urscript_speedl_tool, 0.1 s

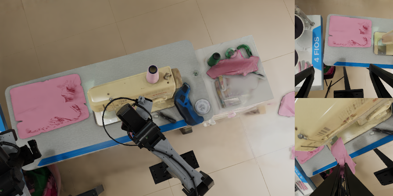R -56 1247 131, -23 92 30, 92 31 -24, 8. L -448 1170 23, -17 87 46, 93 -2 36, 98. Camera 1487, 0 99 17, 100 0 0

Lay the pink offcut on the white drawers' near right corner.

speedl(in_tool([0.086, 0.120, -0.030, -0.16, 0.12, -0.02]), a=5) # right
rq_move(255) # right
speedl(in_tool([0.000, 0.000, 0.000, 0.00, 0.00, 0.00]), a=5) # left
rq_move(0) # left
